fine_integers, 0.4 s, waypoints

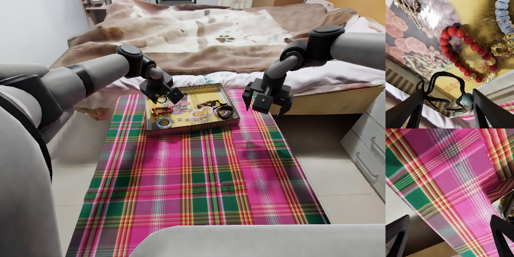R 524 -164 100, -1 0 -100, 50 87 -1, 89. L 661 181 60, 34 2 -94, -72 65 -25, 53. Base. Camera 65 62 489, 70 -1 -71, -1 -100 0
52412,-16385,10025,-8054,-30319,85,8880,66119,18148,5982,-11873,25468,-1858,5288,0,0,0

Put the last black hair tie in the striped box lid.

52418,-16398,10026,-8055,-30318,86,9000,66012,18023,4268,-11874,25502,-1869,6819,-1,0,2
